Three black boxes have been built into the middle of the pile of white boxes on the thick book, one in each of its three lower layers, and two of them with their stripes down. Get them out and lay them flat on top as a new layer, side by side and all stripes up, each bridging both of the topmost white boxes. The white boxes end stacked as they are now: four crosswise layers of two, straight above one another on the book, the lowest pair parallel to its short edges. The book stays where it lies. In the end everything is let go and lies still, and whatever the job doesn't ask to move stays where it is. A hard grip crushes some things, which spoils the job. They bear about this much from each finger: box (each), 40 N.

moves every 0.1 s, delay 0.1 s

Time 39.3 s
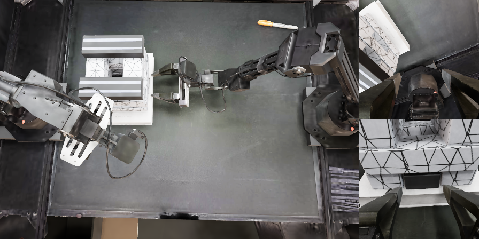C578 R474726327402518501501500600062 L444675279487599509455503411061

L500502499
hold
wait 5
R497500500
R495499499
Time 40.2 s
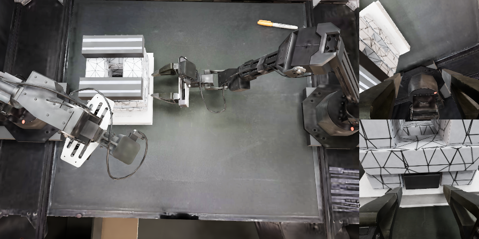C578 R474725327402518501501500600062 L444676279487599510455503411061

R493500499
R492502498
R493501498
R496502499
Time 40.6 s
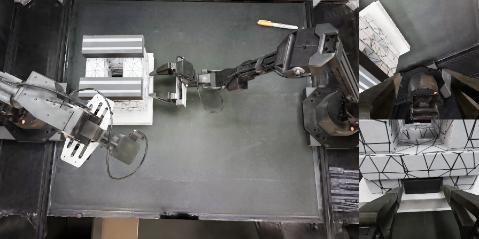C578 R472725327401517501501500600062 L444676279487599510455503411061

R498502498
R498500498500499500487
R499501498500499500487
R499501499500499499492
